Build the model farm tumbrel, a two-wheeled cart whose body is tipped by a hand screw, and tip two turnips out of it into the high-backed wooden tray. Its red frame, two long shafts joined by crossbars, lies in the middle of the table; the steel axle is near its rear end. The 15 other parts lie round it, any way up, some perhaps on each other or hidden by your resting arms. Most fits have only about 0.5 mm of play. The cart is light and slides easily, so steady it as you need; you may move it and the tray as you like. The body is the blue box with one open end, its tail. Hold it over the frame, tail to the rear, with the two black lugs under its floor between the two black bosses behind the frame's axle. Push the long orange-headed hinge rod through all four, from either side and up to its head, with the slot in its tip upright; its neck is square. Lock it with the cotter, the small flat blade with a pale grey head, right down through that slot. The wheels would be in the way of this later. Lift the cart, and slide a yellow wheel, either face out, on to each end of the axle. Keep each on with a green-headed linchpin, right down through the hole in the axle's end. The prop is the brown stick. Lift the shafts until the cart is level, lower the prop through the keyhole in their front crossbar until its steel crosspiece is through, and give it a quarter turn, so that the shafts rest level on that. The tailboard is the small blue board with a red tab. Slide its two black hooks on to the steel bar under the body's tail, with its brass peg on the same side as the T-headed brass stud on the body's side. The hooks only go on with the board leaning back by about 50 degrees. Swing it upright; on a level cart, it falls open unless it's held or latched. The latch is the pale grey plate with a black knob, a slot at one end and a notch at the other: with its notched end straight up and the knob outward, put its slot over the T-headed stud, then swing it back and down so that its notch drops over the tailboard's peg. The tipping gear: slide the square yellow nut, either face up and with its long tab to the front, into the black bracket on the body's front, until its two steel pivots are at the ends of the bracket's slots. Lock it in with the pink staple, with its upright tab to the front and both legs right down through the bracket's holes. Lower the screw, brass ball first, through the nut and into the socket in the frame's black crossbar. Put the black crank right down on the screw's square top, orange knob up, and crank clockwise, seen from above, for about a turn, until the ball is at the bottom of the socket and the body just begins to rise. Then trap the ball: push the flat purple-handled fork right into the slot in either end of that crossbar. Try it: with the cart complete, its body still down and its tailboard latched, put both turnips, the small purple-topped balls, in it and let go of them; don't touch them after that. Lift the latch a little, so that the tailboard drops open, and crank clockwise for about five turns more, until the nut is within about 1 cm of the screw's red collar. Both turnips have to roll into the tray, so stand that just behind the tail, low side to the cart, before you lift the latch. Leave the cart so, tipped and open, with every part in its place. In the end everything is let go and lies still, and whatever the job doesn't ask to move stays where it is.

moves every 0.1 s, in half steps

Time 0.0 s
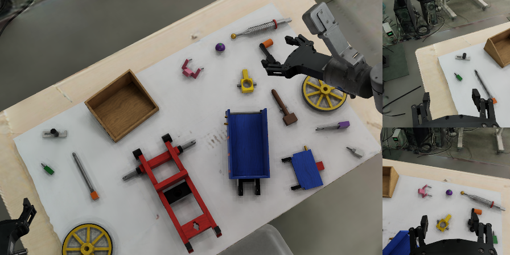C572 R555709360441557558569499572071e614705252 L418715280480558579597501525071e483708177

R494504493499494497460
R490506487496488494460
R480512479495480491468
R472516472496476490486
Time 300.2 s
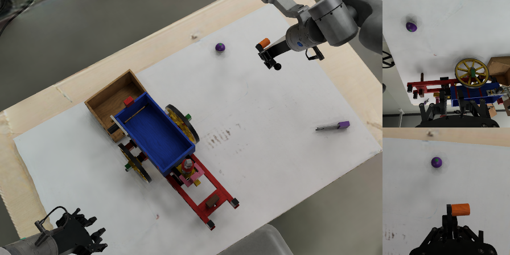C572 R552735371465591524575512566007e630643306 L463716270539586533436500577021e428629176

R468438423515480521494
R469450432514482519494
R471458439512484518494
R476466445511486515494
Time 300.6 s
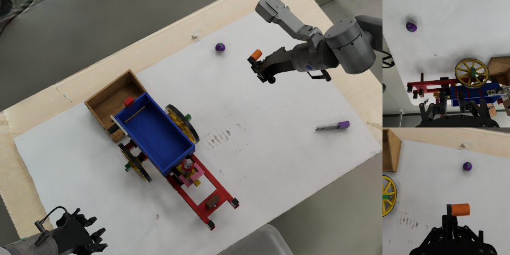C572 R545725358450582528564514576007e641640298 L463716270539586533436500577021e428629176

R478468446510486513494
R476468441510484513494
R478474448510486513494
R478476446508484512494
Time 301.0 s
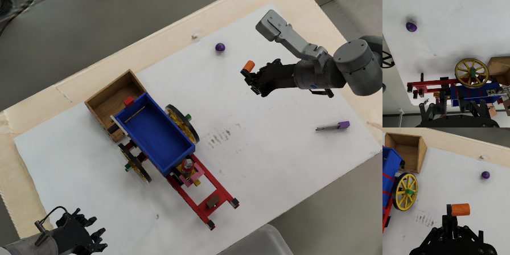C572 R540718347439574528554513584007e647639293 L463716270539586533436500577021e428629176

R474474440509480514494
R478478453508484512494
R485486457505486509494
R481482456506484511494
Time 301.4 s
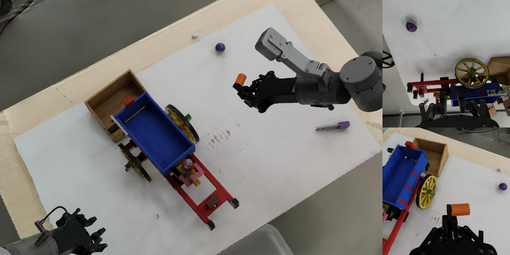C572 R535713337430567524541511590007e649638290 L463716270539586533436500577021e428629176

R490490472536460495494
R499500491568438480494
R499500497574432476494
R501500498574430476494
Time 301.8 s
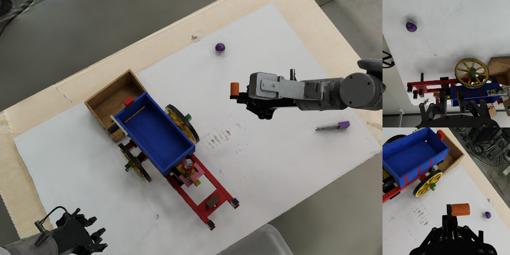C572 R534713335428566523495462593007e650638289 L463716270539586533436500577021e428629176

R498498499573430478494
R500500500573432478494
R500500500576432476494
R501500498574432476494
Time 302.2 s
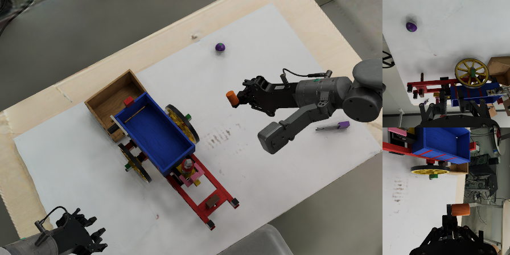C572 R534713335428565523447427542007e650638289 L463716270539586533436500577021e428629176

R488490480546454492494e506508491
R479482466518478509494e509508488
R476484447507480516494
R472484440506476517494
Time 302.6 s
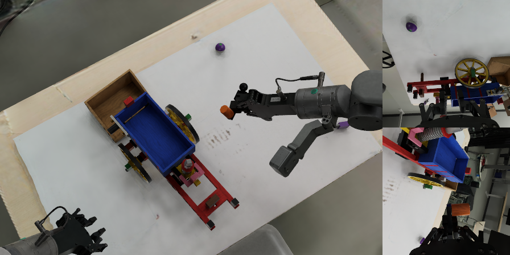C572 R529708327419557517445418516007e651638288 L463716270539586533436500577021e428629176

R482488463504484510494
R482492463503484510494
R472484450504476517494
R469486443503472520494
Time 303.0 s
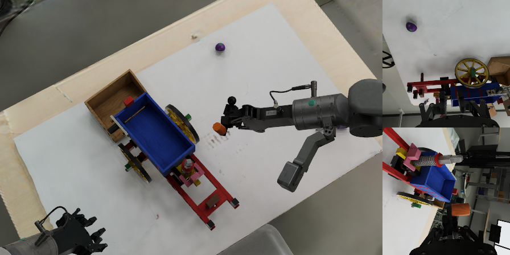C572 R524705317412547505454412505007e650639289 L463716270539586533436500577021e428629176

R468486446503472520494
R469490449501474520494
R470492451501474520494
R471496454498474521494
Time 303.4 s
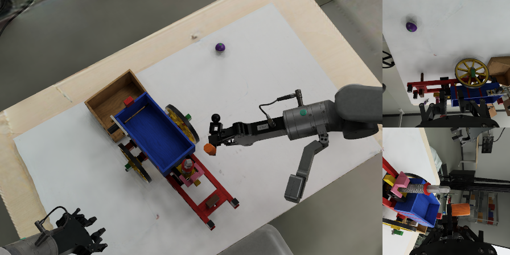C572 R517702307406532487468405496007e647642293 L463716270539586533436500577021e428629176

R470496456497476523494
R474500457497476523494
R476502463498478521494
R484504476499488514494
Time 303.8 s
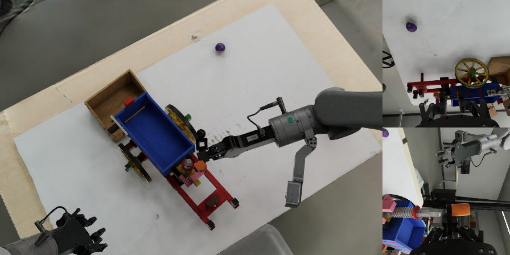C572 R512701299405517472485401493007e640648298 L463716270539586533436500577021e428629176

R487504480497490512494e484530507
R488504480499490514494e482532508
R488504482499492514494
R491506486498492510494
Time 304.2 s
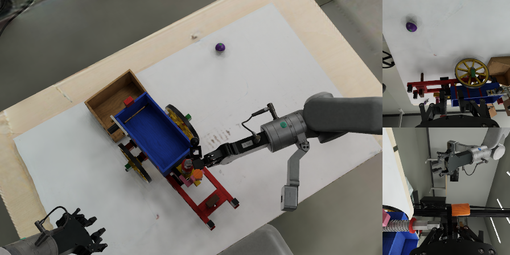C572 R510701295406507465495400493007e637653300 L463716270539586533436500577021e428629176

R493504491500496506494
R494504493500496506494
R493504491501496509494
R492506488501496509494
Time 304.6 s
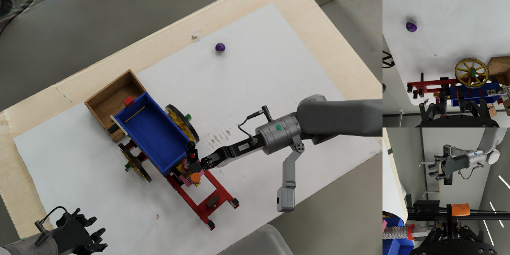C572 R508701293407502463502400492007e634656301 L463716270539586533436500577021e428629176

R494506487499496508494
R497504492500496506494
R497504497
hold
